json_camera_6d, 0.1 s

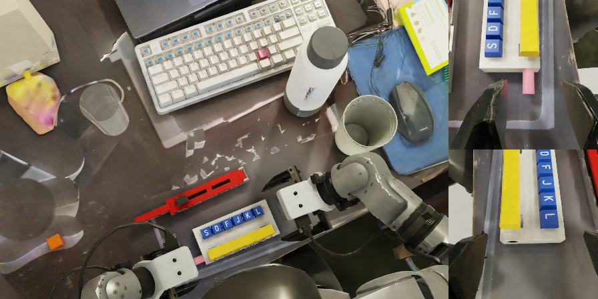R 89 107 937, -68 41 61, -37 -91 20, 80. L -56 191 918, 63 -8 77, 38 90 -21, 46. Camera 984, 0 -20 -98
{"right": {"position": [0.089, 0.107, 0.937], "rotation": [-0.632, 0.094, -0.769, -0.373, -0.907, 0.197], "gripper": 0.080}, "left": {"position": [-0.056, 0.191, 0.918], "rotation": [0.679, -0.428, -0.596, 0.382, 0.900, -0.211], "gripper": 0.046}}

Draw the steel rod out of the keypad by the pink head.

{"right": {"position": [0.083, 0.112, 0.949], "rotation": [-0.601, 0.082, -0.795, -0.380, -0.904, 0.194], "gripper": 0.080}, "left": {"position": [-0.053, 0.191, 0.932], "rotation": [0.684, -0.419, -0.598, 0.375, 0.904, -0.205], "gripper": 0.030}}
